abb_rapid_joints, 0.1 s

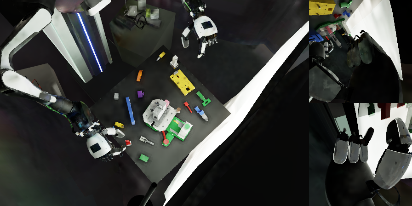R joints -53 -53 58 65 53 -52, 484 -259 81, 56 79 -27, -81 58 1, 34, tips 37 103 69, 39 44 76, 22 74 5, 36 74 -9, 47 74 -25. L joints 72 -33 52 -17 -64 31, 416 241 146, 9 -88 -46, 98 -1 22, 61, tips 43 -115 77, 41 -28 81, 28 -73 16, 41 -70 3, 56 -67 -11. Camera 691 -271 1244, -19 19 -96, 70 71 0
T_ROB_R: MoveAbsJ [-53.1,-52.8,57.7,65.1,53.4,-52.1], vmax, fine, tool0;
T_ROB_R: g_MoveTo 34.1;
T_ROB_R: Set_thumb [37.0,102.9,69.4];
T_ROB_R: Set_index [39.4,43.5,75.6];
T_ROB_R: Set_middle [21.7,74.2,4.8];
T_ROB_R: Set_ring [36.2,73.7,-9.3];
T_ROB_R: Set_little [47.1,74.0,-25.0];
T_ROB_L: MoveAbsJ [72.4,-33.2,52.2,-16.6,-64.0,31.1], vmax, fine, tool0;
T_ROB_L: g_MoveTo 61.4;
T_ROB_L: Set_thumb [42.9,-115.2,76.9];
T_ROB_L: Set_index [41.1,-27.6,81.0];
T_ROB_L: Set_middle [27.9,-72.7,16.4];
T_ROB_L: Set_ring [41.3,-70.2,2.7];
T_ROB_L: Set_little [55.8,-67.4,-11.5];

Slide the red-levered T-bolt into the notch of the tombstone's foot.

T_ROB_R: MoveAbsJ [-53.0,-55.1,59.1,65.5,54.3,-52.7], vmax, fine, tool0;
T_ROB_R: g_MoveTo 26.3;
T_ROB_R: Set_thumb [37.2,101.4,69.1];
T_ROB_R: Set_index [39.4,44.8,75.3];
T_ROB_L: g_MoveTo 59.1;
T_ROB_L: Set_thumb [42.8,-115.6,77.0];
T_ROB_L: Set_index [41.0,-27.2,81.0];
